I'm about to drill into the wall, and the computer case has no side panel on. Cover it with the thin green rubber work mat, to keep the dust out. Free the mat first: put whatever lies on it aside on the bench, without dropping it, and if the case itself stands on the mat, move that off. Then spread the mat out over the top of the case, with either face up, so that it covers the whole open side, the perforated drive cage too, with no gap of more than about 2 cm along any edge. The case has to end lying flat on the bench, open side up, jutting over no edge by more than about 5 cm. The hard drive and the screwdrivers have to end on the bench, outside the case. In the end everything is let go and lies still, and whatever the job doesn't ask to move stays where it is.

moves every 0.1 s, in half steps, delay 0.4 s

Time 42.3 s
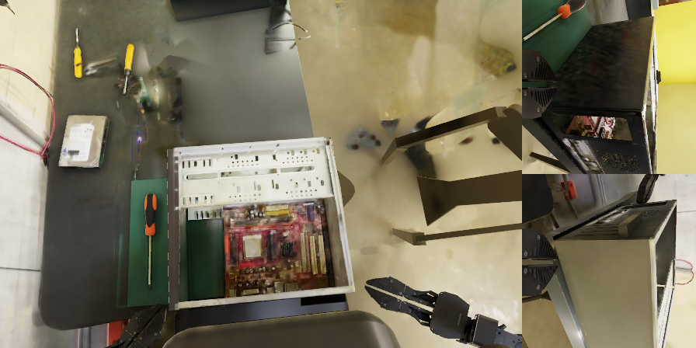C571 R556693247414537536537495593003e595620161 L452691236559528576579501439003e427618139

R438492453500504508500 L561494484501514496500
R438490464499506510500 L561488497503512497500
R437482495499508510500e493488490 L555484520501510498500
R440480522500510506500e507490498 L547482538500510500500e479500507
R443478523502506507500 L540480543502508501500e473504509
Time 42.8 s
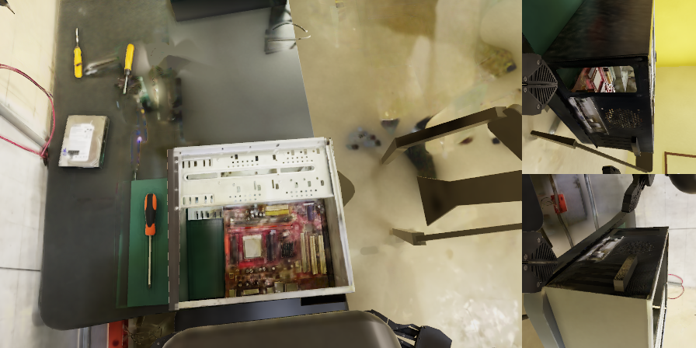C571 R542693233412531537538497592000e593616158 L466691226568524569571500430000e426618139

R458484515500504506500 L530486527501508498500
R466492509e517500507 L529490515501508498500
R468496503503500503500e527500514 L529494508502508499500
R467498491 L527496506502506499500
R473500494 L522498504502504499500
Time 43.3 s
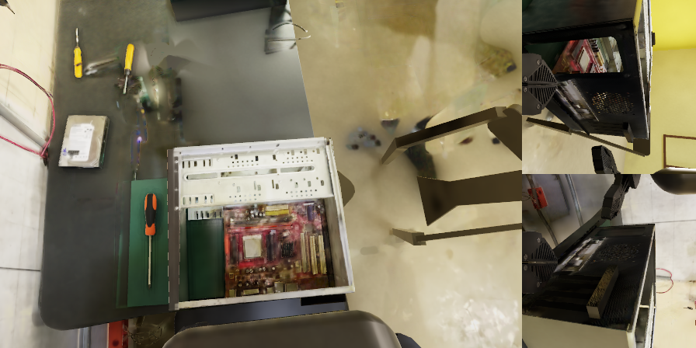C571 R530690236413526543544499590000e591615156 L475689233573525564566500425000e425618140

R479500500499500502500e518502511 L518496503501504498500
R482498503e527504516 L516498502500504500500e490504506
R482498497501498502500 L515498504
R484498498 L513498504502504499500
R485500500 L513496504
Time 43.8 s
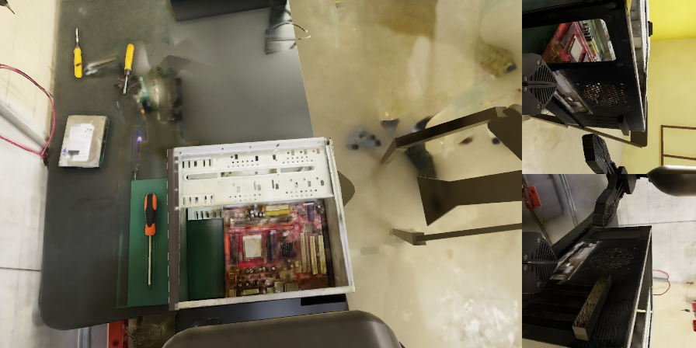C571 R524690236414524544545499589000e593615157 L481688234576524561563499422000e424620141

R487500501e518504511 L510498501500504500500
R493498502e520502512 L506500500
R497496497
hold
hold
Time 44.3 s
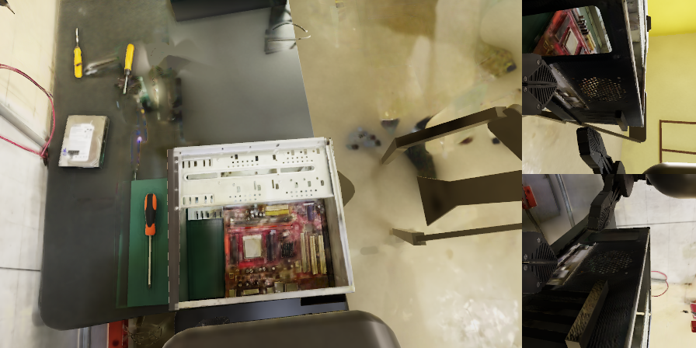C571 R521690236413524544545499589000e595616158 L484688234577523559561500421000e423621141

R497498510499498502500 L507494506
R499500518 L510490509
R499500527 L513488514
R499500525 L512488518
R498500520 L512486518
R500500515 L512486516
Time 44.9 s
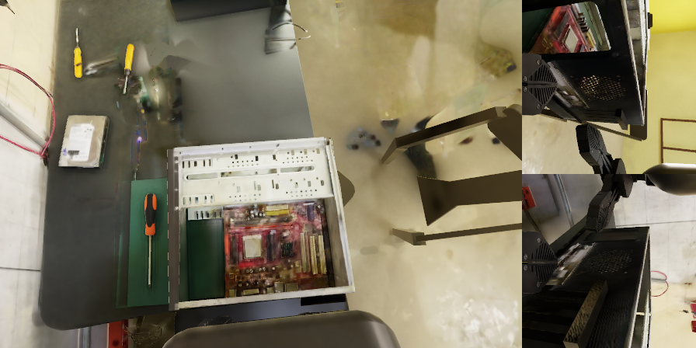C571 R520690237413523543544500590000e597616160 L485687235578523558560500420000e423621141

R501500513e511504512 L509490513
R501500511e511504512 L505494512
R499498510 L501496513
R497498510 L501498513
R499498510 L499498510
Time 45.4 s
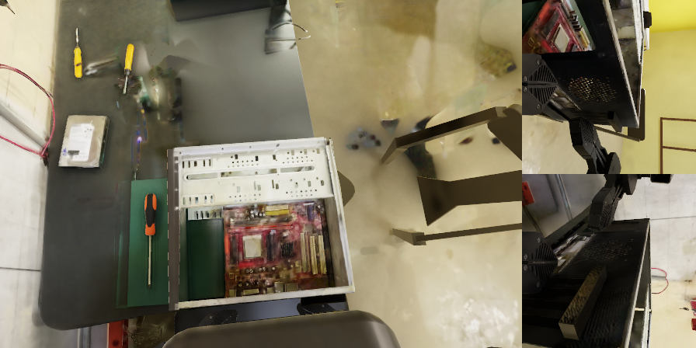C571 R520690242413523543544500590000e599618162 L488685238578524558560500420000e424622141

R499500510 L499498510500498500500
R499500510 L499498510
R501498513 L499496512500496500500e491502504
R501496517 L498496516e493502504
R503496519500504500500 L496494520
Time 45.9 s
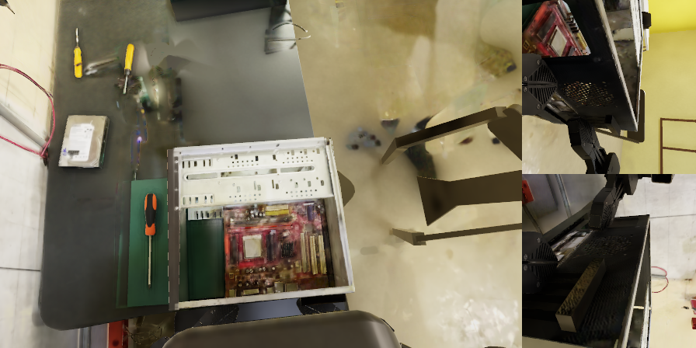C571 R520691243412523542543500590000e600619163 L489685240578524558560499420000e424623142

R503494526 L495494524502494501500
R503494528 L495492526502492501500
R503494532 L494492529502492501500
R505492535502504499500 L493492531502494501500
R504492537 L495492534502494501500
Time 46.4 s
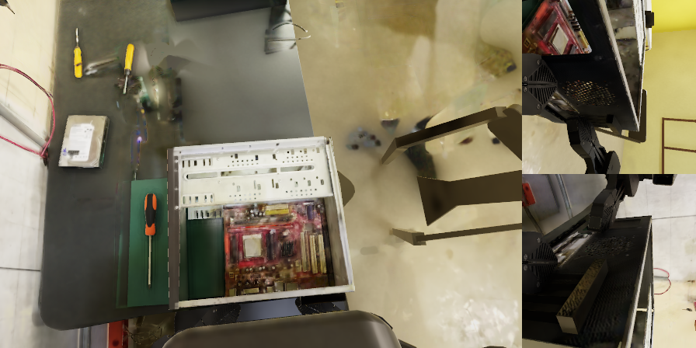C571 R520691244412524541543501590000e600619164 L489686241578525558560499420000e423623142

R504492538502504499500 L494492536502492501500
R504492538502506499500 L492492535501492502500
R504492538502506499500 L492492535501494502500e493508509
R504492538 L492490537502494501500e491510510
R504492538502506499500 L492490537502494501500
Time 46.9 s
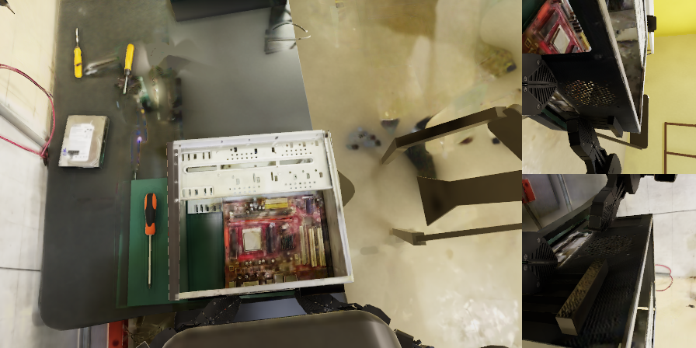C571 R519691248413526542543501590000e600620165 L489686245576527560562499422000e424624143

R504492538502506499500 L492490535502494501500
R504492537502506499500 L492490535502494501500
R503492555501508496500 L490490551501492502500
R502492565501508496500 L489490561501490504500
R504488568503508497500 L489488561501492502500
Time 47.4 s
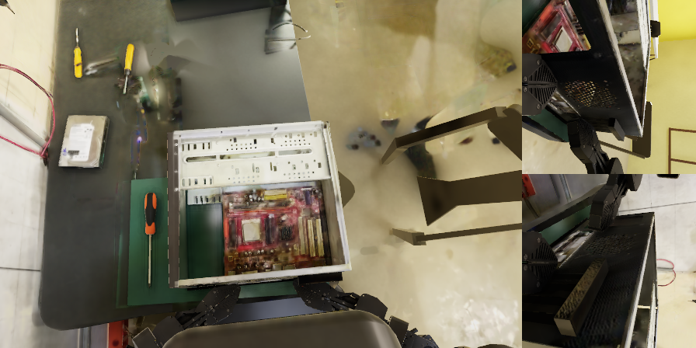C571 R519691253414527543545502589000e600622166 L489686250574529561564499423000e423626144

R505488547502506499500 L493488540
R505488541502506499500 L493490533502494501500
R503490540502506499500 L493492533501494502500
R504490543504508499500 L492492535501494502500
R500500500500500500500 L500500500500500500500
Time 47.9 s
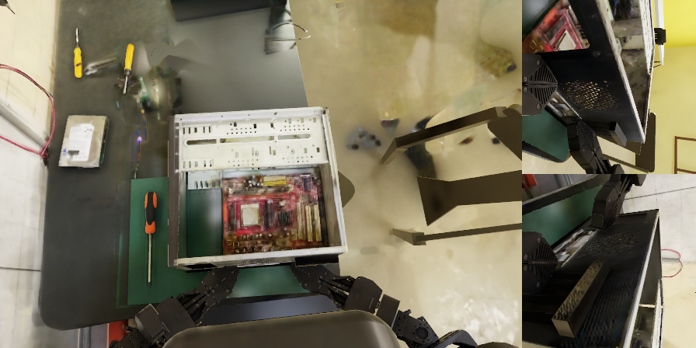C571 R518692262416531545547502588000e600625167 L488686260571532563566499425000e424630147

R500500500500500500500 L500500500500500500500
R503502488 L499506498
R502502492
R502502494
hold
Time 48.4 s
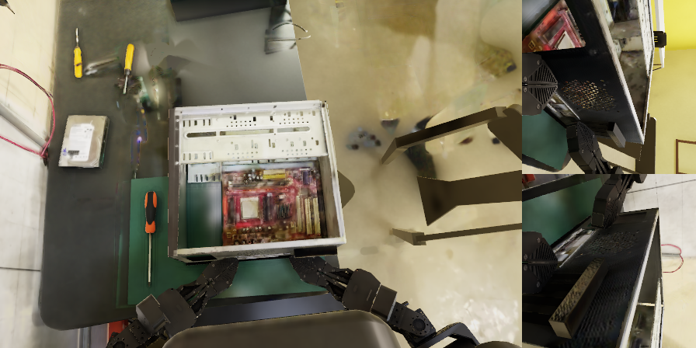C571 R517691264417531545548502588000e600625168 L488686262570533563567499426000e424631148

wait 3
R501502504502506501500 L499500502502502499500
R500502508506510502500 L498500506507504498500
R498502506502506501500 L498504506
R500502506 L500502506
R501498511 L500500508
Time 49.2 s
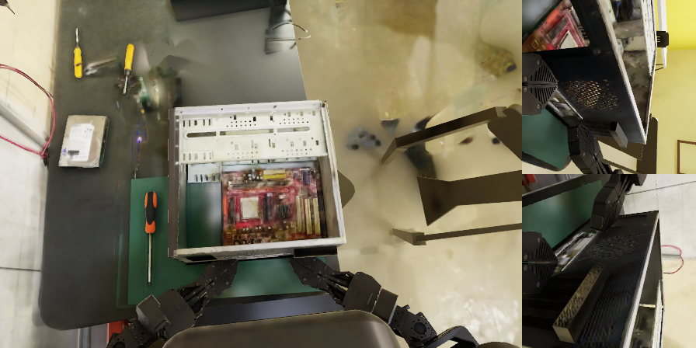C571 R518691264417531547550501587000e599625167 L487686262570532563567499426000e424632148

R501498513 L497498512500498500500
R501498513 L496498513
R502498515 L495496517
R503496519501502498500e511504512 L496494522501494502500
R504494524e511504512 L495494526501494502500
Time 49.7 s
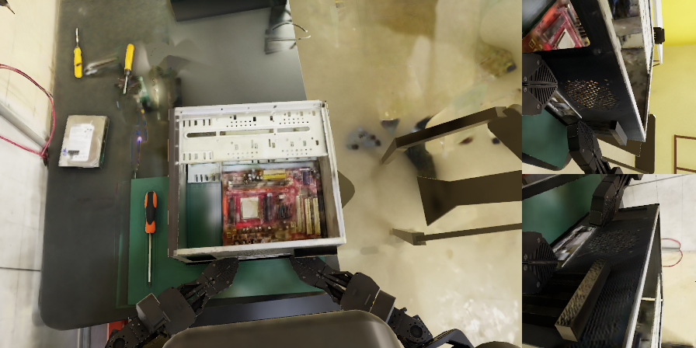C571 R517692265419531549552501585000e598626167 L488687263572532562565499424000e424633149

R503492528 L494492527502494501500e493508510
R501492532 L494492529502494501500e492510512
R503492534502504499500 L495490532501494502500
R504492537 L495490534501494502500
R504490538502504499500 L496490534504494501500
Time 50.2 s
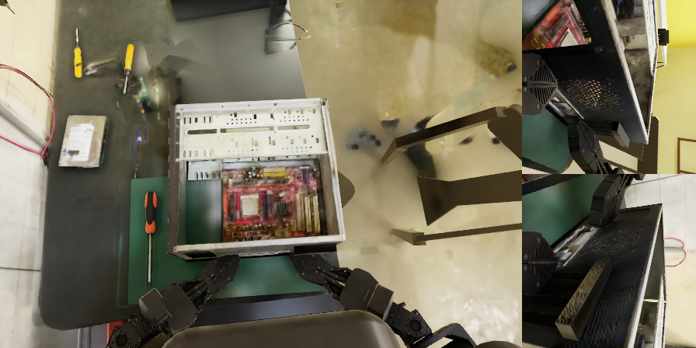C571 R517693267419532548552501586000e599627168 L488687265571534562567498426000e424634150

R503490540 L496490534504494501500
R500500500500500500500 L500500500500500500500
R500500500 L500500500500500500500
L496504491
L499500496
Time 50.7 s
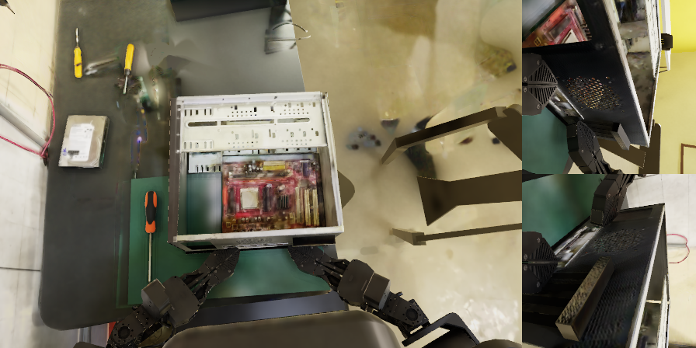C571 R517693270419534548552502586000e599628170 L488688269568536564569498427000e424635151

L502500494
hold
hold
R494482498504504501500 L487492494504506499500
R488464497505508504500 L474484490507512496500
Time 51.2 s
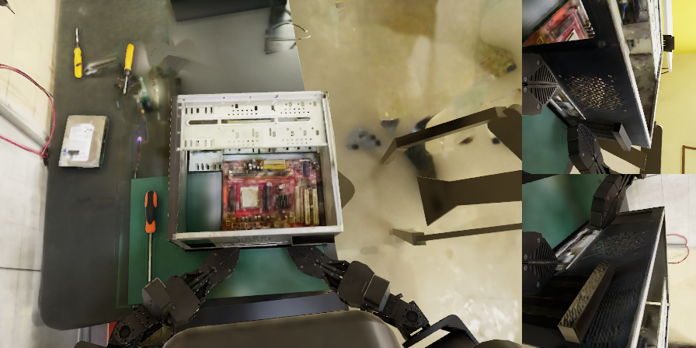C571 R517693270419534549552502585000e598627169 L488688268568536564569498428000e423635151

R485454500503504503500 L462488495504508499500
R486456504 L460488501
R493472509 L478492504
R500490508 L492498506
R502500509 L500500506
R501500513 L500500506
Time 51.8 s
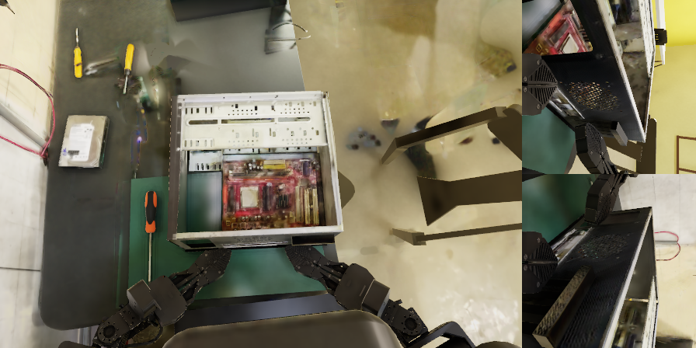C571 R514685270421532552555500584000e597626167 L482684267572533561565499424000e420634152

R502498513500502500500 L500500506500498500500
R502498513e510504509 L500500506
R503498518e511504512 L502498507
R505496520501502498500 L502498509
R506494524 L501496513499498502500
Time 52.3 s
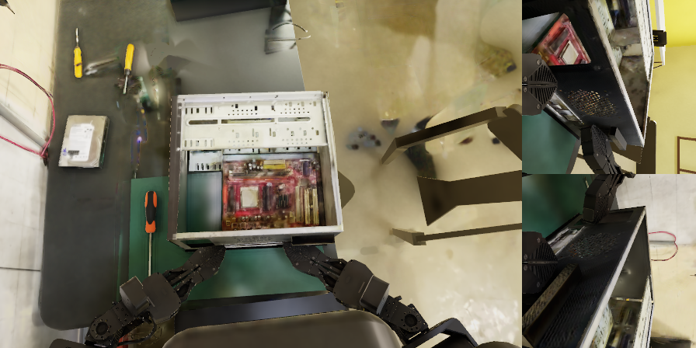C571 R514685271420532551555501584000e598626167 L481684269571533562566499425000e419634153

R507492527 L498496514
R506492529 L498494514
R508492529 L499496516
R508492531503504497500 L499498516500496500500
R508492531 L497498518
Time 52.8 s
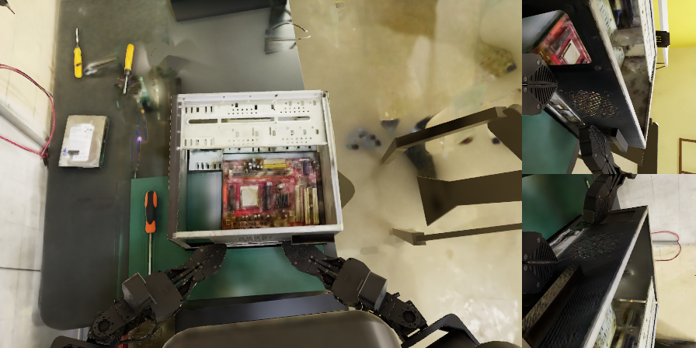C571 R513685272420534550554502584000e599626168 L481685270571535562566499425000e419635153

R507490533 L497496518501496502500
R509490534 L499496518
R509490534 L499494518
R509490534 L499494518500496500500
R509490534503504497500 L498496520
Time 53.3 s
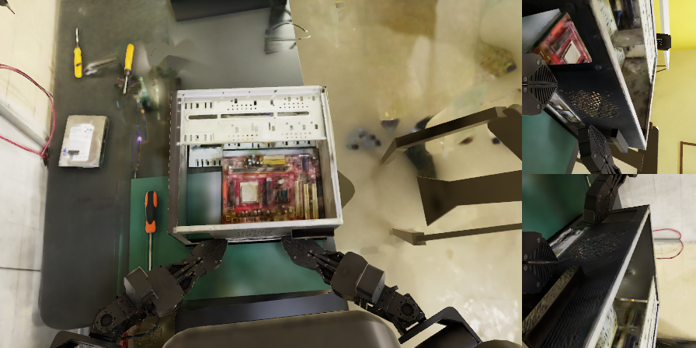C571 R513686275421535550554502584000e599628170 L481685273569536563567499426000e420637154

R511492534503504497500 L501496519501498502500
R511490536505504497500 L499496518501498502500
R511490536502504499500 L499494518500496500500
R511490536502506499500 L499496518
R500500500500500500500 L500500500500500500500
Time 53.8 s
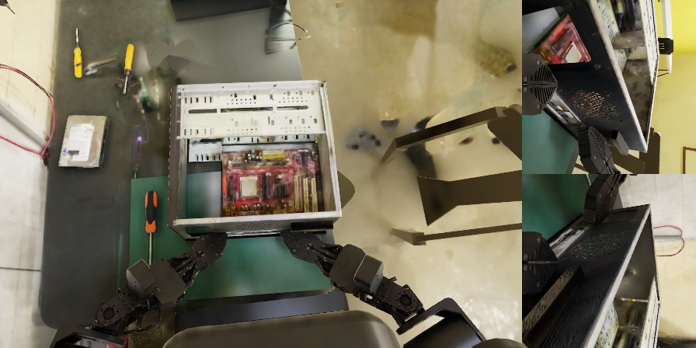C571 R513685279421536550554502584000e599630172 L481685277568537564569499428000e421639156

R500500500500500500500 L500500500
R502506499 L501504496
R501502502
hold
hold
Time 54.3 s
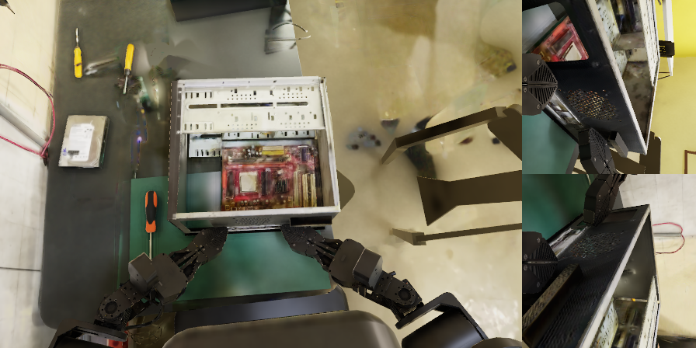C571 R513686280422537550555502584000e599631172 L482685278567537564570499428000e421640157

R504494507504506499500 L499496504500496500500
R507490510508512500500 L498492506502490499500
R507488510506516502500 L500488506503488497500
R511488512503518503500 L500486508503488497500
R513484514503518503500 L497482510505488497500
R513482518505518504500e498492491 L497480512505486497500
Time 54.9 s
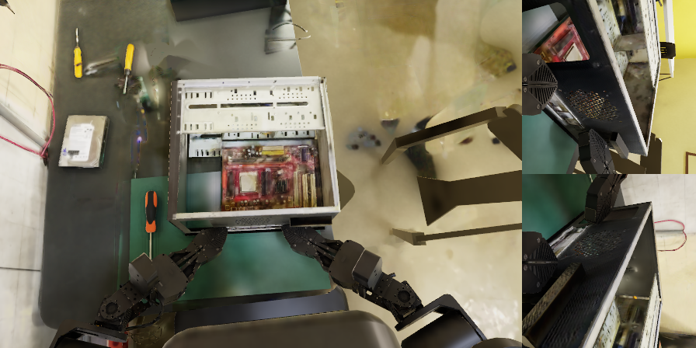C571 R514685281425535555559500581000e597630171 L481684279564537567572499431000e423639156

R513480518505520504500e503494497 L497480512505486497500
R513480518505518504500 L499482510505488497500e498492493
R512478518507518504500 L499484510503488497500e491492495
R512478522507520504500 L499482510503488497500
R512480522505520504500e502500501 L499482510503488497500
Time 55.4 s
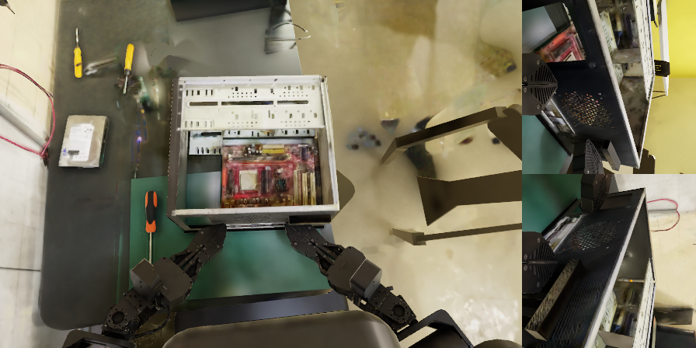C571 R516683282432533566570501572000e594629167 L481682280558534574579499439000e426638153

R512478522505518504500e510500507 L499484510504488499500
R507480519506510502500 L499490510502492499500e491498502
R505484520506504502500 L499492510e479502509
R504486522e517510519 L501494511
R504488522e521510522 L501494511
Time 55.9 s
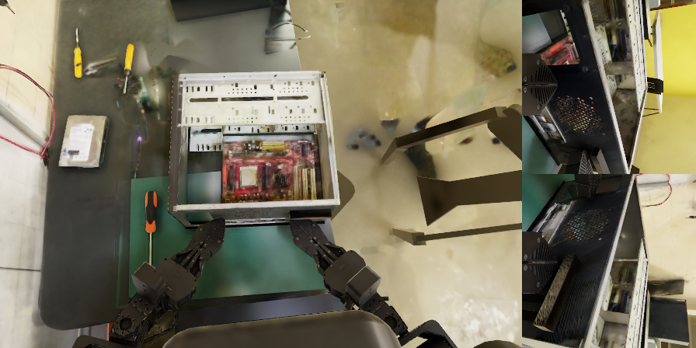C571 R518681285442530576580501561000e593628165 L480679283550532580585499447000e427637152

R504488522 L501496513
R504490524 L501496513
R506490524 L501496513e488506511
R500500500500500500500 L500500500
R500500500 L500500500
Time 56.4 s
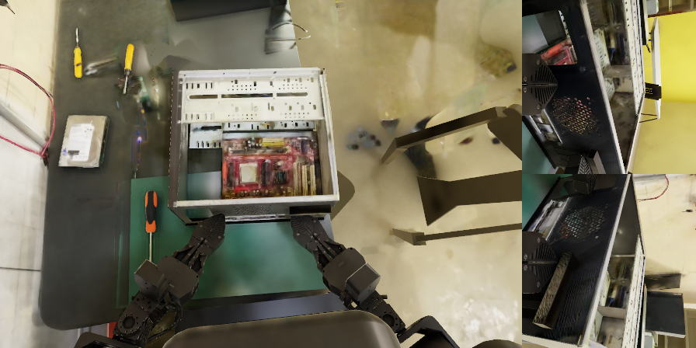C571 R518680287442528577580501560000e595629168 L480679285549531581586499449000e426638153

R501500490 L501504498
R500500492
R500502494
hold
hold
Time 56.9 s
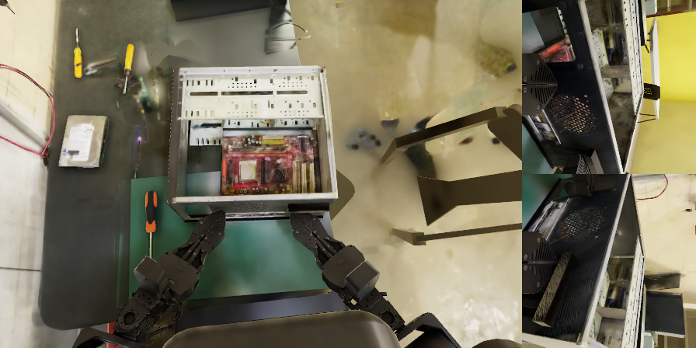C571 R518679288442528577580501560000e595629168 L481678286549531581586499449000e425639154

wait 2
R508500500500498500500 L506500502500502500500
R516500502500494500500 L512498503
R523500507501494498500 L516498502500504500500
R525502507501494498500 L516498502500506500500
R523500507501494498500 L515496504
R524502509501494498500 L514496508500504500500
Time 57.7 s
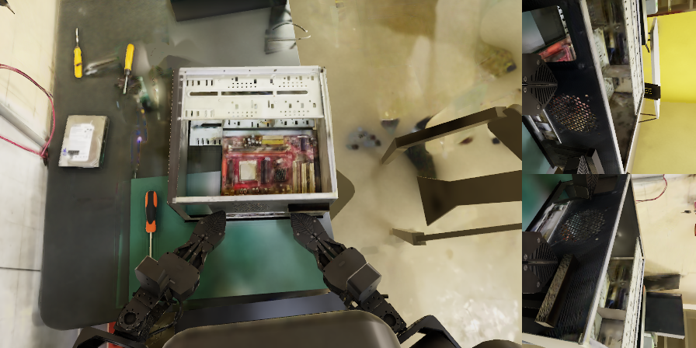C571 R519679287441528576579501561000e597628168 L481679286550531581586499448000e425639155

R524502511500494500500 L514494510
R523502513500494500500 L513492512502504501500
R517500513 L509492513
R512500516 L502490513
R508498517 L500492515
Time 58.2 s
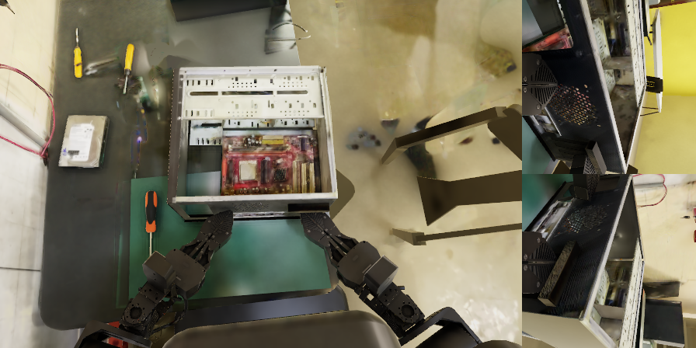C571 R524679288436528571575501566000e602627171 L486679287553532578583498445000e424641157

R509498521 L500494515
R508498523 L500494515
R508498523 L500494515502498499500
R510496524502500499500 L500496515
R509496526 L499496516
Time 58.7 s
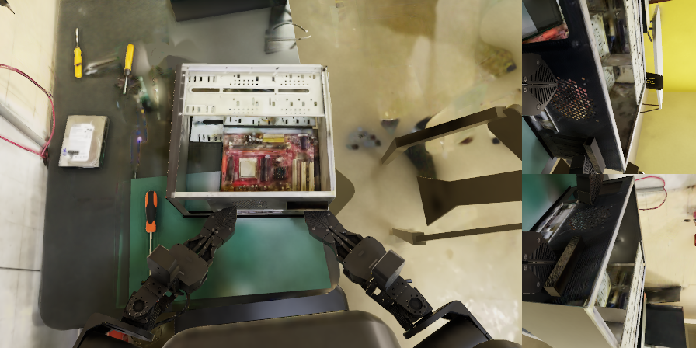C571 R525680290435528570574502568000e603627173 L486679289554532578583499444000e424643159

R509496526 L499496516e492508514
R509496526 L499496516500498500500e492508514
R509496526 L499498516
R509496526 L499496516
R509494527 L499494516
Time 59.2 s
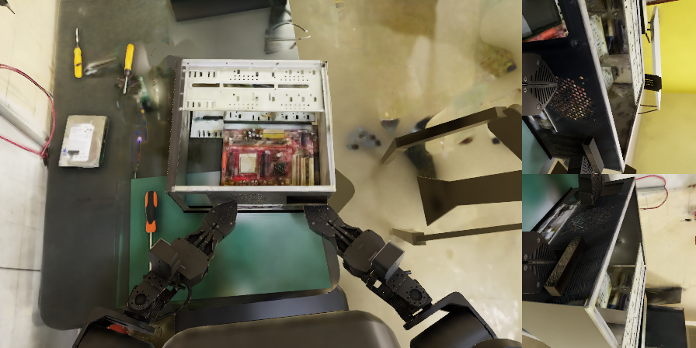C571 R525680293434529569573502569000e604630175 L487679292553531579583498444000e425645162

R509494526 L499496516502498499500
R509494526 L499496516
R509496526502500499500 L500498515
R509494527 L499496516500498500500
R511494528 L499496516
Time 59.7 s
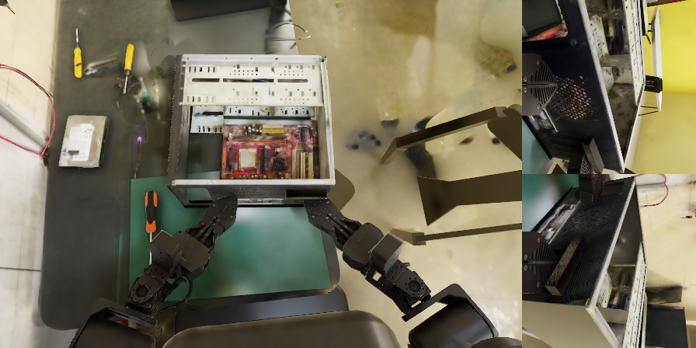C571 R525680296434529569573502569000e604631177 L487679295553532579583499445000e424647164

R511494528 L499496516
R509494526 L499494516e492506514
R509494526 L500496515e492506514
R509496526 L498498514502498501500
R509496526504500499500 L498498516
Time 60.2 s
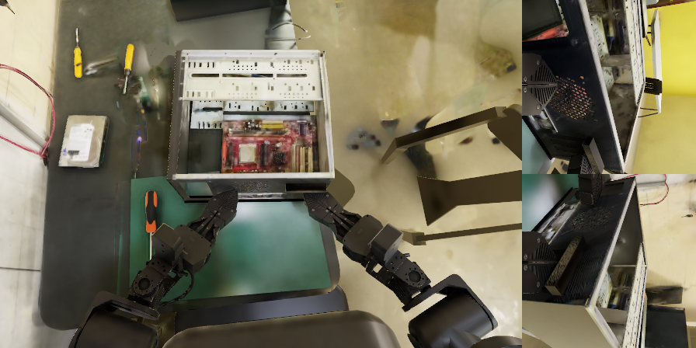C571 R525680300433529569572501569000e604634180 L487679299552532579584498446000e425649167

R509494526 L499498516
R509494526 L499498516
R507494525 L499498516
R507494525 L499498516500498500500
R507494525 L500496515
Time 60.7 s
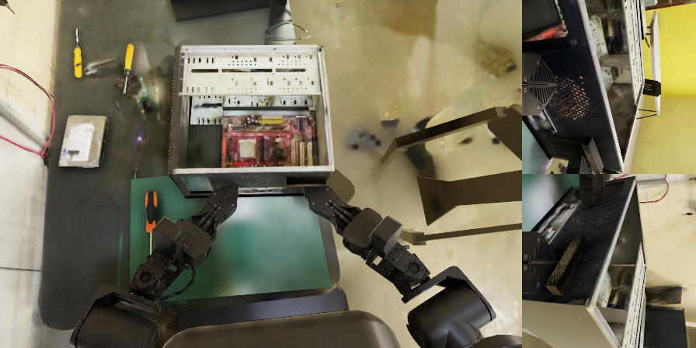C571 R525680303433528568571501570000e604635183 L487679302552531580584499446000e425650170

R507494525502500501500 L498496514e492504514
R506494524 L498496516e489504516
R507494525 L498498516
R507494525 L498498516
R506494524 L498498516
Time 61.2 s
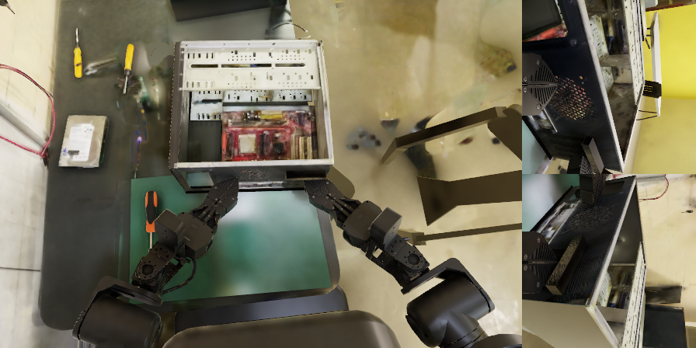C571 R525680307432528568571501570000e604637185 L487679305551531580585498447000e425652173

R506494524 L498498516
R504494522 L500498515
R504496522 L500498515
R504496522 L498498516
R504496522 L498498516
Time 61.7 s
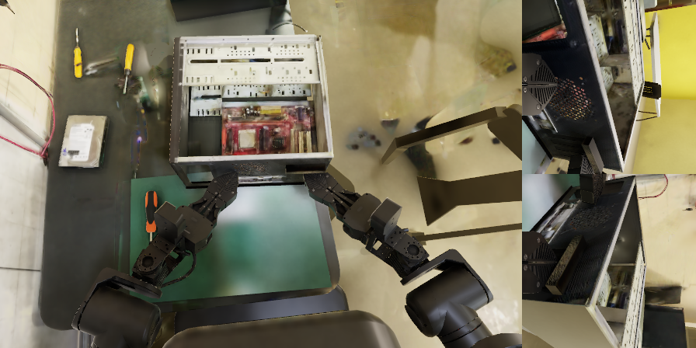C571 R525680310432528568571501570000e603639188 L487679308551531580585499447000e424653176

R504496522 L498498516
R504496522e489512509 L498498516e491504516
R504496516e491508504 L499496510e490502512
R505494512 L498496506
R506494510 L499498504
